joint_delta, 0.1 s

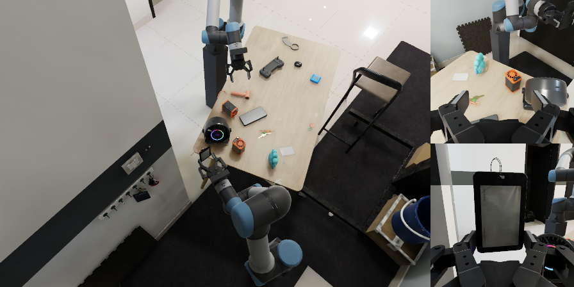R joints -21 -65 134 -247 -88 0, -279 -249 274, -28 96 -3, 96 28 0, 63. L joints -233 -91 119 -173 -76 -8, 4 144 346, -1 -83 -56, -100 3 -2, 85. Camera -354 -812 1562, 10 44 -89, 97 -22 -1

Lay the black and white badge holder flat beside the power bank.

R441503463528489497460 L480578459393529501500
